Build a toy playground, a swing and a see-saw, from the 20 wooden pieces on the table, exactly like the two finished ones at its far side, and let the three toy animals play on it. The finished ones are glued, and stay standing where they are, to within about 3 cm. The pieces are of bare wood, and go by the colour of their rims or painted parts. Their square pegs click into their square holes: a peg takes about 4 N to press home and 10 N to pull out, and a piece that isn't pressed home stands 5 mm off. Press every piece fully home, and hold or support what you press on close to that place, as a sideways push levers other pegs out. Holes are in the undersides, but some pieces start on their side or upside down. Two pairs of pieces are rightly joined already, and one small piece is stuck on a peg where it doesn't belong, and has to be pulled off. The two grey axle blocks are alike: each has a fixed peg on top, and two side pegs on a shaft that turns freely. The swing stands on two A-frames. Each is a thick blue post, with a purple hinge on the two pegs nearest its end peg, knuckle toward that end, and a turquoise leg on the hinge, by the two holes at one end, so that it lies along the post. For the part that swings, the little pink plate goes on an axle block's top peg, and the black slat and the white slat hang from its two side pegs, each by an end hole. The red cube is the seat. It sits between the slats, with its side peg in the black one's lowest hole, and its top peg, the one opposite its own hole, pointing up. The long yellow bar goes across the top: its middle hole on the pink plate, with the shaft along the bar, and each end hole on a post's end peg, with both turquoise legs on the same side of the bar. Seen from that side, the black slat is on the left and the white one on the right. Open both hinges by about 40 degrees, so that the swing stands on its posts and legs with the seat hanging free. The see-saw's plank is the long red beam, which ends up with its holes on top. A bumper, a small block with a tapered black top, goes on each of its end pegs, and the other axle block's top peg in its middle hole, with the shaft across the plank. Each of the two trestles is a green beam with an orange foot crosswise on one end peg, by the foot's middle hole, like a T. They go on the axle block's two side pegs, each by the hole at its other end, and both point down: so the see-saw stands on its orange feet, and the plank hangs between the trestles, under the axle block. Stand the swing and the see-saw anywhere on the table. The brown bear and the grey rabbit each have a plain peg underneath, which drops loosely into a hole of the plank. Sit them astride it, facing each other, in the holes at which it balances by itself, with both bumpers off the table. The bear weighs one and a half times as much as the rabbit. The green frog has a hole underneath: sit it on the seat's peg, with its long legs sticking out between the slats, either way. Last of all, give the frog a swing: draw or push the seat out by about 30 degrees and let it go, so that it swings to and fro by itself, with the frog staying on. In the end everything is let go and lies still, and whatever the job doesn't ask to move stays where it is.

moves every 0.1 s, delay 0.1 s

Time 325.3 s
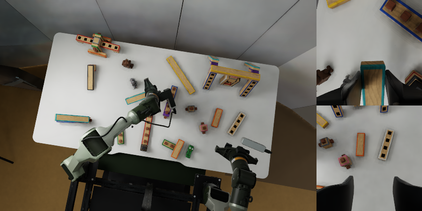C584 R577766238513589545595502470045 L495800301501591541532538413031

L520493502509523512490
L520493502509523512490
L520493502509523512490
L521493501510523512490
L521494500510522513490
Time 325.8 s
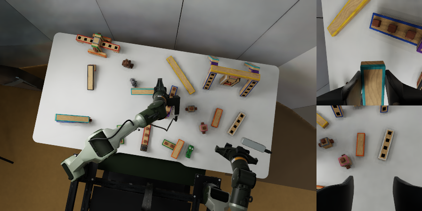C584 R577766238513589545595502470045 L505799301503587550495550414031

L522494499510522513490
L522494499510522513490
R500493513500498498500 L520494499509520512490
R499486526500495496500 L518495499509518512490
R499483530500495496500 L515495499507515510490
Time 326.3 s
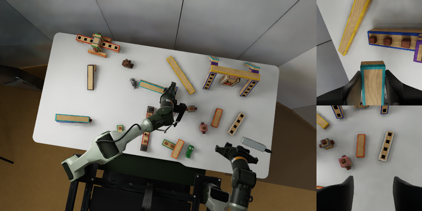C584 R577764242513588546596501472045 L513799300505582558463555425031

R497487534499494495500 L514495499507514509490
R493490537498493494500 L513496499507513509490
R490492540497492493500 L514495499508513509490
R493494529498495494500 L511495499506510507490
R490496528498495494500 L511495498506510507490
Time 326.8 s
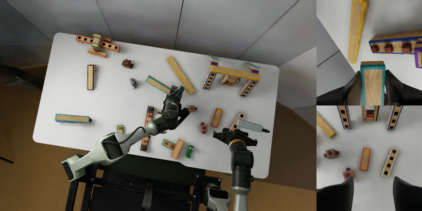C584 R574760256514588545598495480045 L518799298506579562446555436031

R486498530498494494500 L512496498506511508490
R482499535498493493500 L514496498507513509490
R486500526498495495500 L511496498506510507490
R484501524498495494500 L511496498507510507490
R480502526498494494500 L512496498507510508490
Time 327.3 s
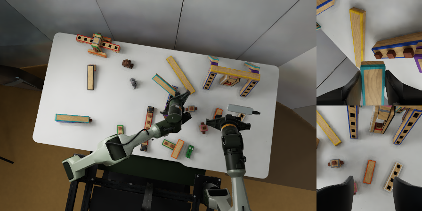C584 R568759269516588545599488489045 L522800297508576565433552447031

R475503530499493493500 L514496497508512509490
R481503522499495494500 L511496497506510508490
R480504520499495494500 L511497497506510508490
R476505521499495494500 L512498497507510508490
R471506525500494493500 L513499496508512509490
